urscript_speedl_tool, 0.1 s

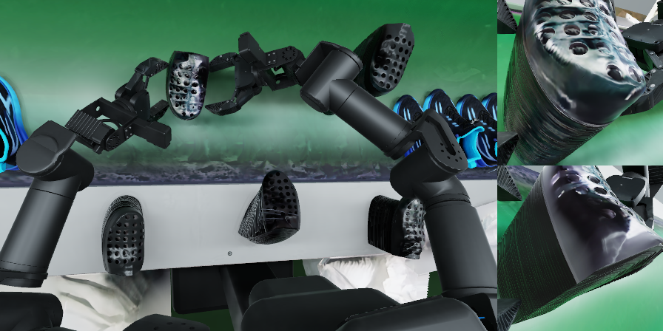R 38 812 145, -82 55 -16, 5 35 94, 108. L -39 803 160, 58 60 55, -4 70 -72, 108. Camera 877, 19 98 -7, 98 -19 0

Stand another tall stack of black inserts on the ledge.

speedl(in_tool([-0.027, -0.061, 0.002, 0.16, -0.14, -0.13]), a=5) # right
rq_move(1) # right
speedl(in_tool([0.041, 0.053, -0.034, 0.14, -0.14, -0.18]), a=5) # left
rq_move(0) # left
